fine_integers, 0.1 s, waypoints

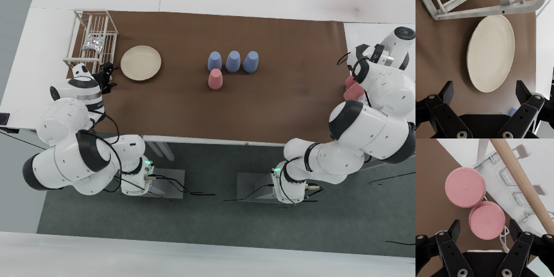R 409 -701 158, 1 -18 -98, -69 -71 12, 77. L 407 500 125, 67 -35 -65, 58 -29 76, 87. Camera -222 12 1168, 30 1 -95, 5 -100 0
40855,-70144,15798,27593,-11111,1205,7745,40747,50019,12476,20005,12290,5583,8707

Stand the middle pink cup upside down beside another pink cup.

40650,-70499,14817,27514,-11303,1373,7758,40679,49996,12424,20015,12287,5553,8759
